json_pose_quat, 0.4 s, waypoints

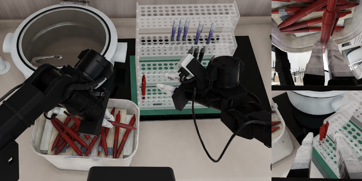R 419 -85 206, 54 74 -39, 81 -59 1, 34. L 308 52 188, 9 -39 -92, 96 -21 18, 9. Camera -1 -4 854, 52 -1 -86, 0 -100 2
{"right": {"position": [0.419, -0.085, 0.206], "rotation": [0.249, -0.742, -0.380, -0.494], "gripper": 0.034}, "left": {"position": [0.308, 0.052, 0.188], "rotation": [0.186, 0.773, 0.600, -0.087], "gripper": 0.009}}

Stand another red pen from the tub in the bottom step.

{"right": {"position": [0.357, -0.125, 0.273], "rotation": [0.261, -0.730, -0.402, -0.487]}, "left": {"position": [0.318, 0.035, 0.205], "rotation": [0.261, 0.873, 0.409, -0.054], "gripper": 0.000}}
